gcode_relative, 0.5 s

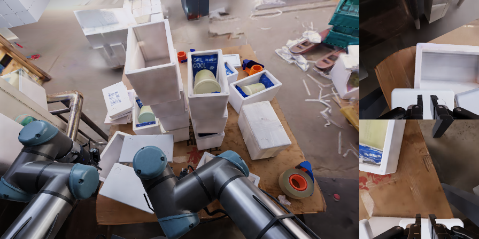R 283 179 256, -4 6 -100, -100 8 5, 15. L 288 476 272, -5 -1 -100, 100 -6 -4, 15. Camera 203 22 919, 50 23 -84, 23 -96 -12

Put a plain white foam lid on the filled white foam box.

T1 G91 G1 X-0.1 Y0.3 Z0.0 A-0.3 B-0.1 C-0.1 S14.7
T2 G91 G1 X0.0 Y0.0 Z0.0 A-0.1 B-0.2 C0.0 S14.6
